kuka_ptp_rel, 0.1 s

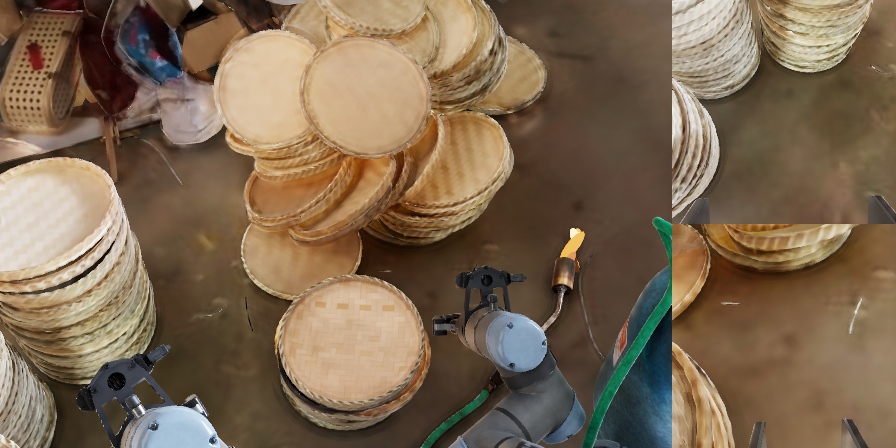R joints -88 -65 -154 -18 73 31, 357 -422 144, 53 -28 -80, -54 -84 -7, 47. L joints -76 -53 -111 -76 83 12, 374 146 430, 50 0 -86, 1 -100 0, 88. Camera -93 210 1408, 47 -37 -80, -62 -79 0

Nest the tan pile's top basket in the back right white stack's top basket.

R: PTP_REL {A1 -0.82, A2 -0.51, A3 0.69, A4 1.18, A5 2.50, A6 -3.85}
R: GRIP(42.1)
